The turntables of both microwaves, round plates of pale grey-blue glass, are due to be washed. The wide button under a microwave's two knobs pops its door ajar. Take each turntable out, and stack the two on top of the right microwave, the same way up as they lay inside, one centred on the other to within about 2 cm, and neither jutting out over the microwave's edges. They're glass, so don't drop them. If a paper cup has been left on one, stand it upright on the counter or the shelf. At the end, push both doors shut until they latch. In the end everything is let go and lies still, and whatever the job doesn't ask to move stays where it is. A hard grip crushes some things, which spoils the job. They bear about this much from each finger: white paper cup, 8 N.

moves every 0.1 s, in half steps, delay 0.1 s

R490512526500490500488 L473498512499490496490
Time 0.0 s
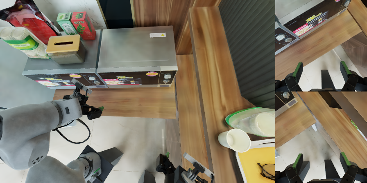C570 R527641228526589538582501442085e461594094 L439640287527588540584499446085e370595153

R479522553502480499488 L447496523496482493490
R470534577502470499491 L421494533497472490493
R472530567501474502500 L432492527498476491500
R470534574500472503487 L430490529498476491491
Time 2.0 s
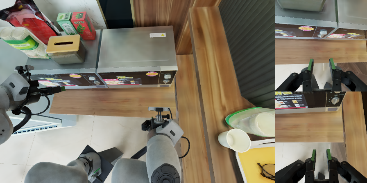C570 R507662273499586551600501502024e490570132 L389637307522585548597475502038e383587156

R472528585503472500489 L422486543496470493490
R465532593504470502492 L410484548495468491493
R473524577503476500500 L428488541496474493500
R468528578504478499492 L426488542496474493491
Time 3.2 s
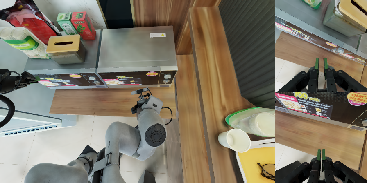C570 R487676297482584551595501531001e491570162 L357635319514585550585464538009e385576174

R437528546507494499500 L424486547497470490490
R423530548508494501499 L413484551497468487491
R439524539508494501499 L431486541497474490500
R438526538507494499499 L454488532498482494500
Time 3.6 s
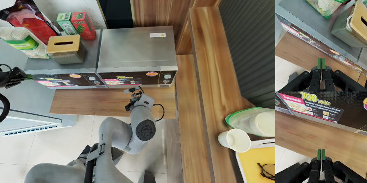C570 R477681301481583552594501533001e488572169 L346634324512586550578460549000e385574180

R435528540507496499499 L479488525497490497500
R423530542508496501499 L493488516500494497500
R438524535508498501499 L497488513
R437528536508498501499 L499488511
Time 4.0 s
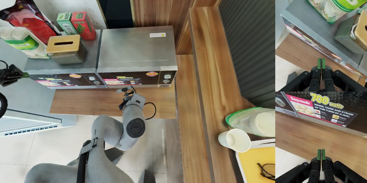C570 R467685304479582553594501535001e485575175 L344634326511586550576461552000e386573184

R434530539508498501499 L499490508
R423532542508496501499 L499494506
R440524537507496499499 L501498504
R438526538507498499499
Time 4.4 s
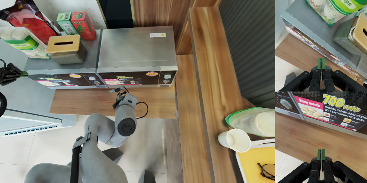C570 R457690306477581555593501536001e482577181 L343633327511585551575459553000e386572185

R435528540508498501499
R422532541508498501499
R438526535508498501499
R438528538508498501499
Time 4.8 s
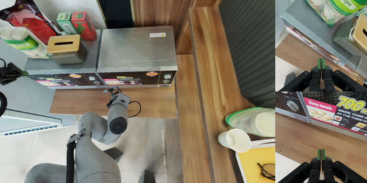C570 R447695309476579556593501537001e479581187 L344633327511586551575460553000e386572185

R436530539508498501499
R427532544508498501499
R444526538506498501499
R439528539507498502499
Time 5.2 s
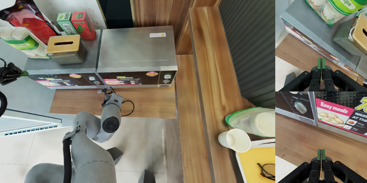C570 R437699312475578557592501539001e476586193 L344633327511586551575460553000e386572185

R432528540508500501499
R421532542510500502499
R437526536508500501499
R434528539508500501499
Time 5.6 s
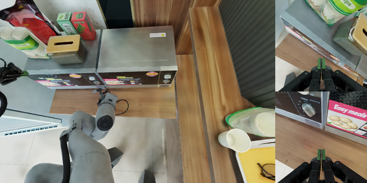C570 R427704315473577558591501540001e472591198 L344633327511586551575460553000e386572185

R431530541508500501499
R419532543510500502499
R436524539507500502499
R447536552513502503499
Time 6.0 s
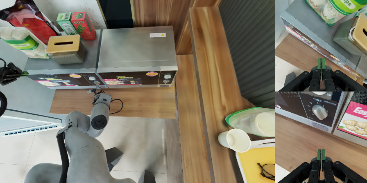C570 R417708317472576559591501542001e469598203 L344633327511586550575460553000e386572185

R458544565518502506499
R460554574520502509499
R476566587523504512499
R492570597524506514499
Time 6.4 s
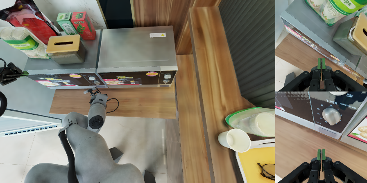C570 R410715323470570564590498544001e471609212 L344633327511586550575460553000e386572185

R497568598525506515499
R500548591519506513499
R499526581513506510499
R496502573509506508499
